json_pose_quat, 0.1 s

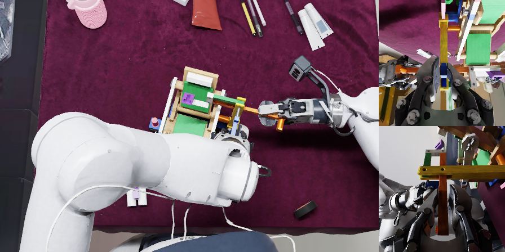R 427 -137 215, -3 100 -1, -1 -1 -100, 15. L 371 -70 227, 50 -12 -86, 22 98 0, 10. Camera 118 21 1326, 24 0 -97, 2 -100 0
{"right": {"position": [0.427, -0.137, 0.215], "rotation": [0.703, -0.711, -0.008, 0.012], "gripper": 0.015}, "left": {"position": [0.371, -0.070, 0.227], "rotation": [0.263, 0.107, 0.958, -0.031], "gripper": 0.010}}

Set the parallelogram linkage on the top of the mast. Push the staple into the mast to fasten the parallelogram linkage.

{"right": {"gripper": 0.000}, "left": {"position": [0.376, -0.072, 0.227], "rotation": [0.264, 0.106, 0.958, -0.031], "gripper": 0.000}}
